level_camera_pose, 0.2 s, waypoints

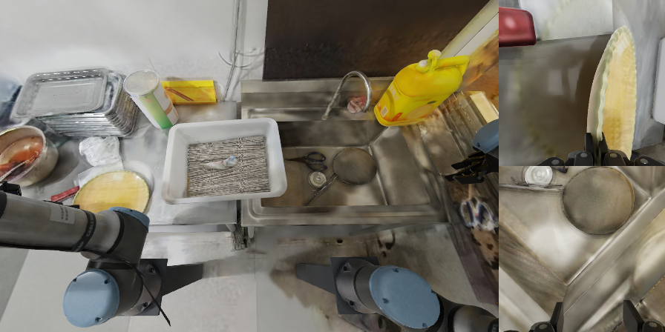R 690 626 265, -12 99 12, 70 0 71, 57. L -617 690 157, 71 64 28, 61 -77 21, 7. Camera 757, -1 91 42, 100 1 0
R672656316488599512570500571057 L346672289571564528561423521007

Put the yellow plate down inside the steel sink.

R672656316488598512570500571058 L352654303568573505574433493000
